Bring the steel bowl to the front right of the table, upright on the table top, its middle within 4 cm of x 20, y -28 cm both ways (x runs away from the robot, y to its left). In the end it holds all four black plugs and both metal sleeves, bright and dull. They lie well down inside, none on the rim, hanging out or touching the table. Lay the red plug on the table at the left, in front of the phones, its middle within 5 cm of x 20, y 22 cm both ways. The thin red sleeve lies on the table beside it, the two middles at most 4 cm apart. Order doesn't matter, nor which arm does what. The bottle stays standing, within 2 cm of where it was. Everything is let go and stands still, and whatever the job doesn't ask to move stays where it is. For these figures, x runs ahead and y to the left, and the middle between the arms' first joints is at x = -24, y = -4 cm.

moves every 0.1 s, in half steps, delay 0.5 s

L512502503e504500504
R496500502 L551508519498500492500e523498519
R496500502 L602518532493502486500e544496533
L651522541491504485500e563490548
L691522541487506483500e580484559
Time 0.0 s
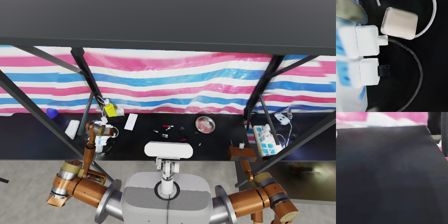C556 R620796385506538592600501493084e616782234 L387796398501596528600500497084e375790324

L722518535485506483500e594476568
L744512523483506485500e607466574
L753504509483504489500e615454573
L752498491484500495500e620444571
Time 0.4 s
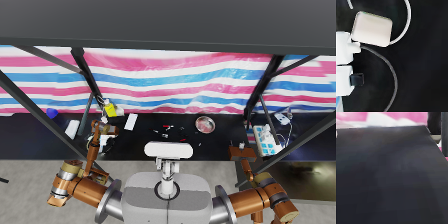C556 R620796385506538592600501493084e616782234 L400800402505597524600495497084e381789328

L739492476486498501500e622432567
L716488467490494507500e620424559
L690488465493488510500e617416549
L662486466497484512500e611414539
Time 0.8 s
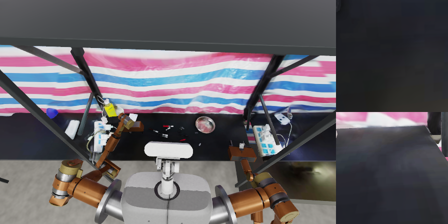C556 R620796385506538592600501493084e616782234 L453806408517598510599484496084e402782343

L633484474503482514500e600414528
L605482484507480514500e589420519
L580482491509480511500e575428512
L560482498509482510500e560440506
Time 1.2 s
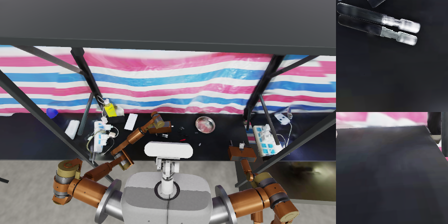C556 R620796385506538592600501493084e616782234 L493806403513599503599487502084e423770354

L542484501508486506500e546454501
L526486502506492502500e526472500
L514490501e512486499
L508492500
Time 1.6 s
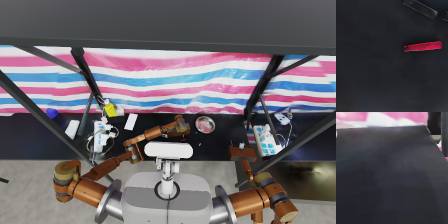C556 R620796385506538592600501493084e616782234 L520805397500600506598499518084e444753360

L506492498
L506492498
L506494500
L506494500
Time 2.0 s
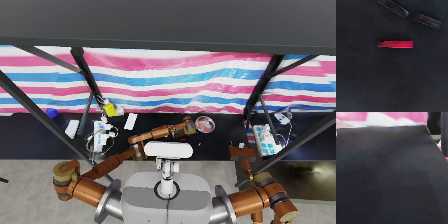C556 R620796385506538592600501493084e616782234 L525803398497599510597501524084e450746361

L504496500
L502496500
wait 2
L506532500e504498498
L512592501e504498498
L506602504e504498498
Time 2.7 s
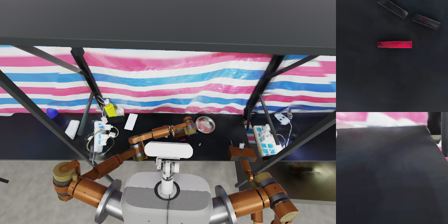C556 R620796385506538592600501493084e616782234 L525803398497599510597500525084e451746360

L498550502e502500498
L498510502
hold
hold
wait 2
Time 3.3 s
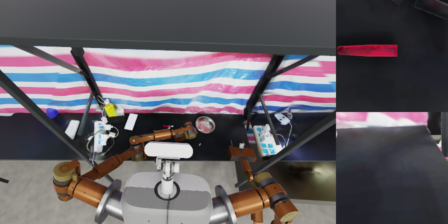C556 R620796385506538592600501493084e616782234 L528818397497599510597501524084e451746360

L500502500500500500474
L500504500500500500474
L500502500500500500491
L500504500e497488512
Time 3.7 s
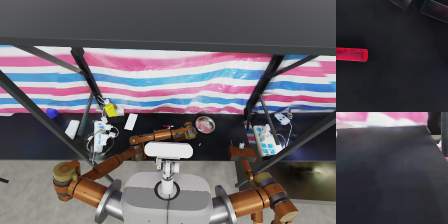C556 R620796385506538592600501493084e616782234 L527818398497599510597501524084e451746360

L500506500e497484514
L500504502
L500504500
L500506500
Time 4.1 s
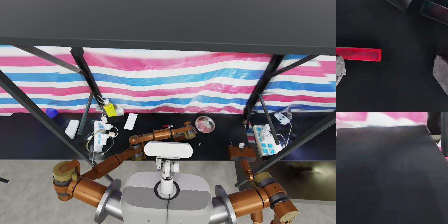C556 R620796385506538592600501493084e616782234 L527818398497599510597501525060e451745360

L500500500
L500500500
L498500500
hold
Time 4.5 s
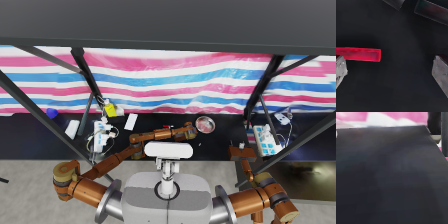C556 R620796385506538592600501493084e616782234 L528818398497599510597500524059e451744362

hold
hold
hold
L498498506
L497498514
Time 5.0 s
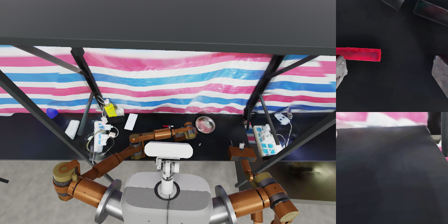C556 R620796385506538592600501493084e616782234 L528818398498599511597500524059e451744362

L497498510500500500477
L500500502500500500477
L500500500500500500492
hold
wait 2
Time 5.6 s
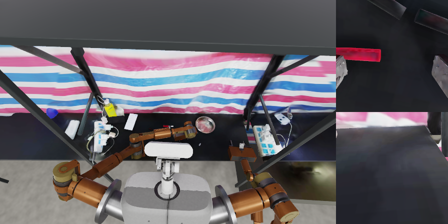C556 R620796385506538592600501493084e616782234 L527818399497599510597500525051e451743362

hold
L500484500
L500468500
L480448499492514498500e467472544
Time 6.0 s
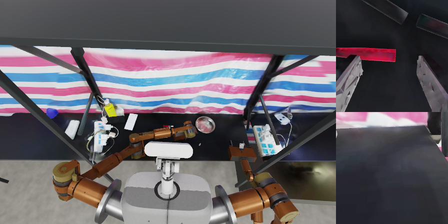C556 R620796385506538592600501493084e616782234 L527818400497599511597500525037e450743363

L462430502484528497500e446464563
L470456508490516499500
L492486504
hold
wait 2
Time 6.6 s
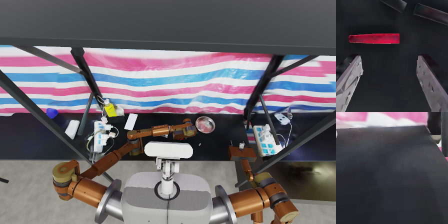C556 R620796385506538592600501493084e616782234 L525811398499600506599500517037e447741367

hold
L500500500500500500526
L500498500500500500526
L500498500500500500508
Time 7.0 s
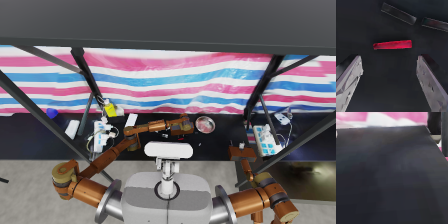C556 R620796385506538592600501493084e616782234 L522806400499600504599500513037e443738371

hold
hold
hold
L502506502e504506494
L504524504504496500500e511524479
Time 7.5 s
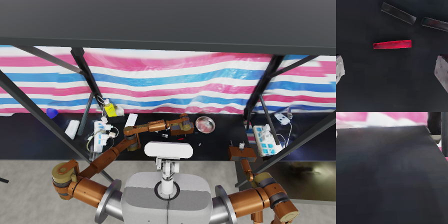C556 R620796385506538592600501493084e616782234 L522806400500600504599500513063e443738371

L504546502508492502500e514542463
L502556498508490502500e515550453
L500554494506492502500e513546455
L498538492504496502500e510530469
L500516494e505512486
hold
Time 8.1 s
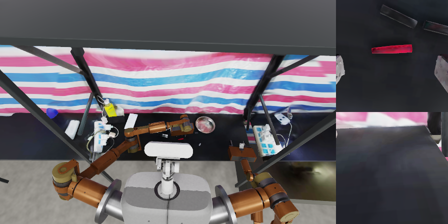C556 R620796385506538592600501493084e616782234 L522810401499600506599500515063e444741369

hold
hold
hold
L500498500500500500473
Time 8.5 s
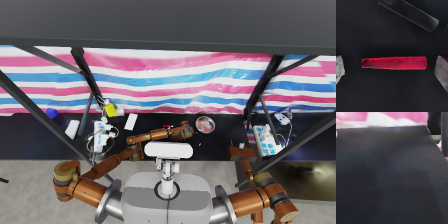C556 R620796385506538592600501493084e616782234 L522819400497599510598501520063e446749361

L500498500500500500473
L500484500500500500490
L500468500500500500494e493478522
L472450500488498499494e463476544
L440440504476498495494
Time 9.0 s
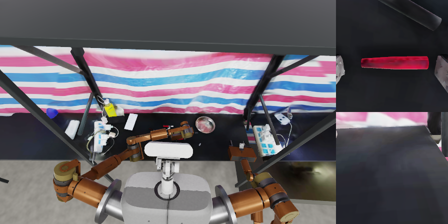C556 R620796385506538592600501493084e616782234 L522819400497599510598501520054e446749361

L456464507486498497504
L488492503
hold
hold
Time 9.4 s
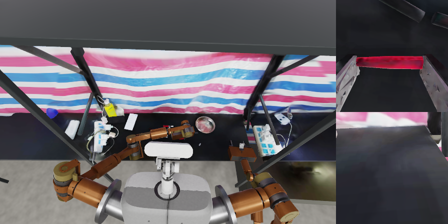C556 R620796385506538592600501493084e616782234 L521813398498600506598501519042e444747364

hold
L492500498498502500500e492506500
L468506498496504498500e470524500
L436514496494506496500e440548496
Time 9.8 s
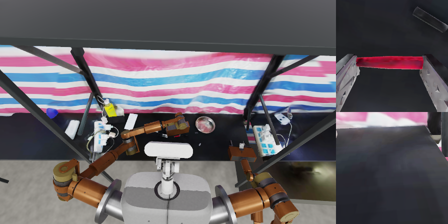C556 R620796385506538592600501493084e616782234 L515808400499600500598501521042e438746369

L400520498492506496500e413568489
L370520504494504496500e395578480
L342518509e380582469
L320512511e371578458
L310506509502496500500e371570450
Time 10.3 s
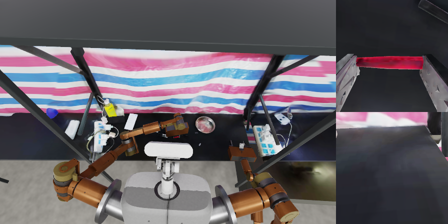C556 R620796385506538592600501493084e616782234 L509809399501600498598500517042e431752368

L312502505504494502500e378558445
L328498500506492506500e395544448
L366494496506494506500e419528457
L418496497e452516473
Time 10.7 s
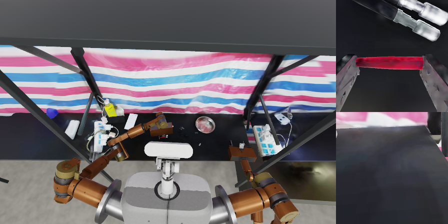C556 R620796385506538592600501493084e616782234 L483811400503600495599498515042e412765364

L468498498e481506489
L494500498
hold
hold
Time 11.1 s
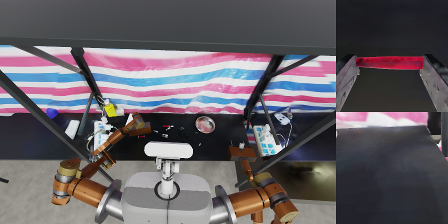C556 R620796385506538592600501493084e616782234 L446811401500600499598500519042e389775354

hold
L500516500e500506492
L500546500e499514478
L500552498e499516476
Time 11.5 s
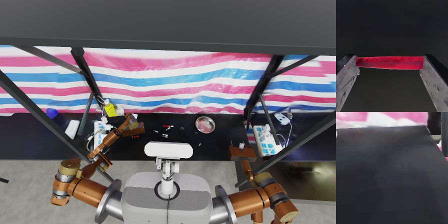C556 R620796385506538592600501493084e616782234 L438810401499600500598501520042e384778351

L500526498e499508486
L500506500
hold
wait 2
R501494510496502500460 L500500500500498500514
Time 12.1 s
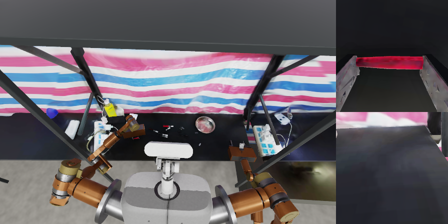C556 R620796385506538592600501493084e616782234 L438818401499600499598501520042e384779348

R503486520492504502460 L500500500500498500510
R503480524492504504464
R503482524492504502480
R503486520494504502492
R504476532488506505500 L500484500
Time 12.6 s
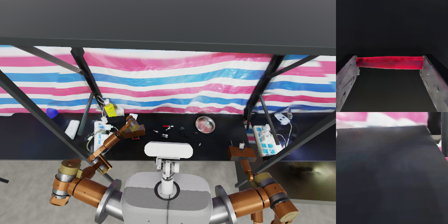C556 R620797385506539592600501492075e615782235 L438818401499600499598501520046e384780347

R509466546482508505500 L500468500
R509454556484510507500 L502458500504516500477
R509458554482510507500 L502452500506532498477
R504474532490506503500 L500472502504520498492
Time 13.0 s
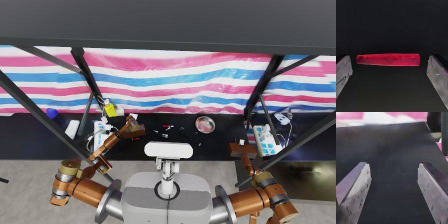C556 R621794390508545589599503490031e612787245 L438818401499600499598501520052e384779348

R501488512 L498492502
hold
hold
hold
